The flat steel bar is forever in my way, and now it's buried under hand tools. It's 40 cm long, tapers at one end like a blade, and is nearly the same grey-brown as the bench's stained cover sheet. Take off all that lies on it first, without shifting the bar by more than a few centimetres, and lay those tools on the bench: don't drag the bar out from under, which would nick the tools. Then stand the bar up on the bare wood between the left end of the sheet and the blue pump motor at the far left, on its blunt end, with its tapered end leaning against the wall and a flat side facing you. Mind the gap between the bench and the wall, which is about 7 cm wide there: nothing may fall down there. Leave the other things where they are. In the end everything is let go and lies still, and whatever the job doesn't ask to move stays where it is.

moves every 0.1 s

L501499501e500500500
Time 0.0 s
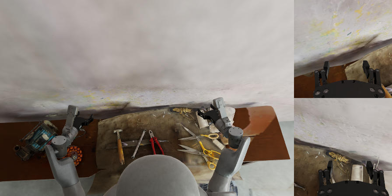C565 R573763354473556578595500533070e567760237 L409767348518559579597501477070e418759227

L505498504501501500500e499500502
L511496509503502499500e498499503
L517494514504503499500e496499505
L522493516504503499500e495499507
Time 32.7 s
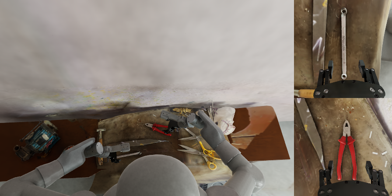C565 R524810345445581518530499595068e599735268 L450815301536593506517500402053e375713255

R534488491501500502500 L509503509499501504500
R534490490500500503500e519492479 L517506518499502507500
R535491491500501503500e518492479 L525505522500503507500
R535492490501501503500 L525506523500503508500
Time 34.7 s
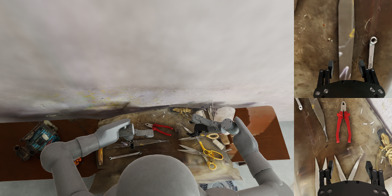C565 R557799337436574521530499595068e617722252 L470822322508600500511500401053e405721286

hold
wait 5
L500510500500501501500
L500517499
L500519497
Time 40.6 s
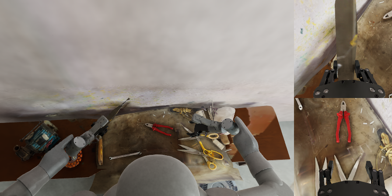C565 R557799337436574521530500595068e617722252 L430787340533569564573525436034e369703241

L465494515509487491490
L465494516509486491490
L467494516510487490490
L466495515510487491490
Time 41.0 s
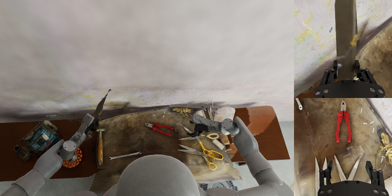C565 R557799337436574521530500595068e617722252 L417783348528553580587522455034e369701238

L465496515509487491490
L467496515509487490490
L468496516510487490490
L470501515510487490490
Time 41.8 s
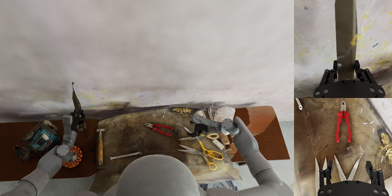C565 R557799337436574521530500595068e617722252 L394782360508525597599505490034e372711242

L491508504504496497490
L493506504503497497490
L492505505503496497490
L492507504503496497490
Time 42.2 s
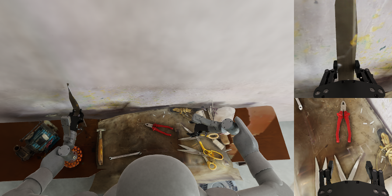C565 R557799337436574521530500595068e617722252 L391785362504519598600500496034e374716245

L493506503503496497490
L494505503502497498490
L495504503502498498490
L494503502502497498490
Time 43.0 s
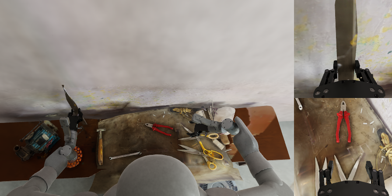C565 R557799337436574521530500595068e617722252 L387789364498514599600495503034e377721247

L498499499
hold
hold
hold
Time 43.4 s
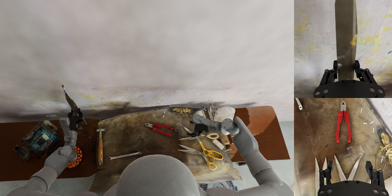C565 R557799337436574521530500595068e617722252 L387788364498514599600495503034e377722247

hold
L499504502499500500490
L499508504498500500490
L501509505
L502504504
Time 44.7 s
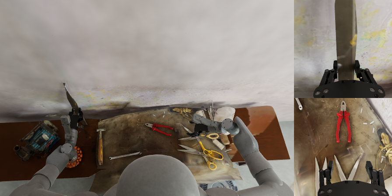C565 R557799337436574521530500595068e617722252 L386794367497517598600496503034e379724249

L502502500
L502502500
L502502500
L501502500
L501502500
L501502499
L501501499
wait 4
L500501499499500500531
L500501500499500500531
L499500500500500500526
L498498501500500500508
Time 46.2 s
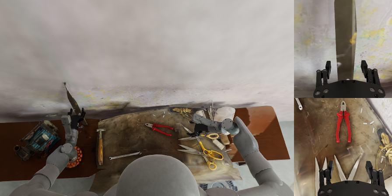C565 R557799337436574521530500595068e617722252 L387794367498518598600495503063e379724250

L498499501
hold
hold
L500494486
L500491474
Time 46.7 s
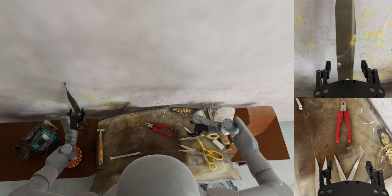C565 R557799337436574521530500595068e617722252 L387793366498518598600495503063e378723248

L499494471
L500496476
L500496480
L500498483
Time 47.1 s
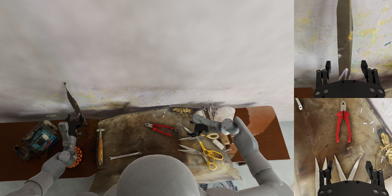C565 R557799337436574521530500595068e617722252 L387789355498518598600495503063e374717243

L500499486
L500499489
L500499491
L500500491
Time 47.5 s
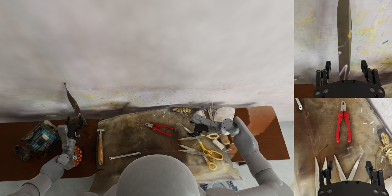C565 R557799337436574521530500595068e617722252 L387788352498518598600495503063e373715241

L500500491
L500500492
L500500492
L500501495
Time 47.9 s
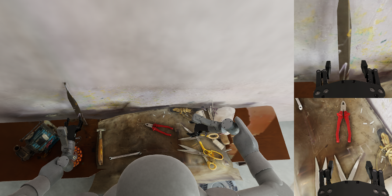C565 R557799337436574521530500595068e617722252 L387787349498518598600495503063e372713239

L500501497
L500501498
L500502499
L500502499
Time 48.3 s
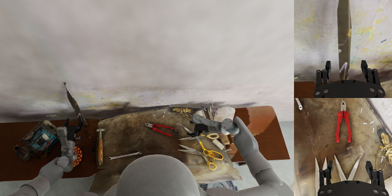C565 R557799337436574521530500595068e617722252 L387787349498518598600495503063e372713239

L500502499
hold
hold
hold
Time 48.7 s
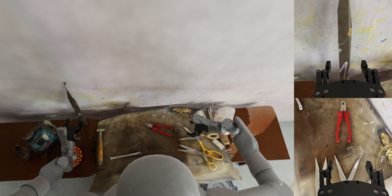C565 R557799337436574521530500595068e617722252 L387788349498518598600495503063e372713239

hold
hold
hold
hold
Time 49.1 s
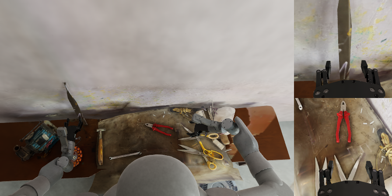C565 R557799337436574521530500595068e617722252 L387788349498518598600495503063e372713239

hold
hold
hold
hold
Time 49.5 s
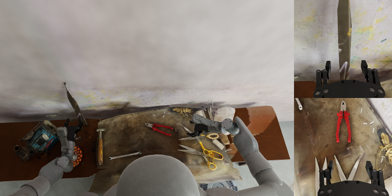C565 R557799337436574521530500595068e617722252 L387788349498518598600495503063e372713239

done
